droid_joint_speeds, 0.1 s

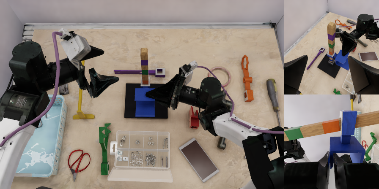R joints 22 99 45 48 -48 93, 334 -15 205, 35 93 -7, -16 -2 -99, 6. L joints -13 76 81 -20 47 11, 343 107 381, 48 -86 -17, -87 -49 -1, 88. Camera -7 1 983, 40 2 -92, 0 -100 -2

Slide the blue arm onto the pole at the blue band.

[-0.01, 0.20, -0.10, 0.31, -0.01, 0.00, 1.00, 0.00, 0.00, 0.00, 0.00, 0.00, 0.00, 0.00]
